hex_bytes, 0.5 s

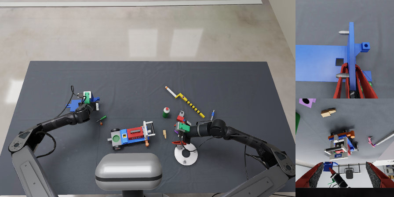R 163 1010 298, -73 67 10, -17 -4 -98, 87. L -314 1078 501, -6 77 63, 100 2 7, 6. Camera 1208, 2 89 45, 100 -2 0

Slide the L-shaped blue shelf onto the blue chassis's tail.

69D85082D7FA6A89020837E886B6FA75B732683FFF
